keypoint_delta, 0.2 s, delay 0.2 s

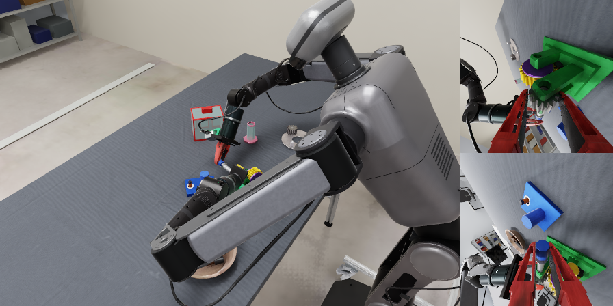R -34 814 975, -31 74 -60, 59 64 49, 19. L 36 814 876, 35 55 76, -44 81 -38, 42. Camera 906, 0 63 78, 100 0 0

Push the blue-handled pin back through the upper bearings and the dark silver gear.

R503499495513512507490487489 L501500500518465516481533484
